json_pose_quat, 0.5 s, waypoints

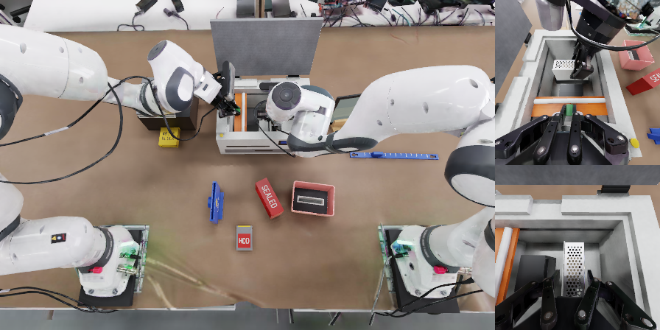R 461 -53 86, 34 -1 -94, -1 -100 1, 60. L 470 93 132, 0 -53 -85, -100 1 0, 14. Camera -14 35 938, 32 2 -95, 0 -100 -2
{"right": {"position": [0.461, -0.053, 0.086], "rotation": [0.003, 0.985, -0.004, 0.175], "gripper": 0.060}, "left": {"position": [0.470, 0.093, 0.132], "rotation": [0.196, 0.675, -0.684, 0.197], "gripper": 0.014}}

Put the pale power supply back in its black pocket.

{"right": {"position": [0.436, -0.066, 0.171], "rotation": [0.011, 0.986, 0.043, 0.162], "gripper": 0.062}, "left": {"gripper": 0.000}}
